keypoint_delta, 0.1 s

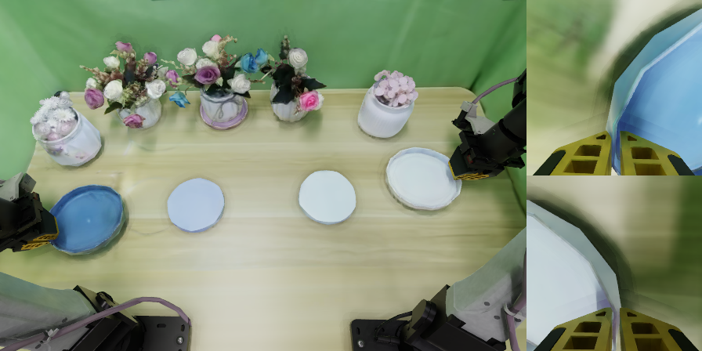R 386 554 301, -19 98 -7, 98 19 -4, 2. L -394 551 176, 20 98 3, 85 -18 49, 3. Camera 584, -1 88 48, 100 1 0

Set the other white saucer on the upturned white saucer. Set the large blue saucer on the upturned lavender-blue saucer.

R490462490497500515488500516 L513462503498499515506499520
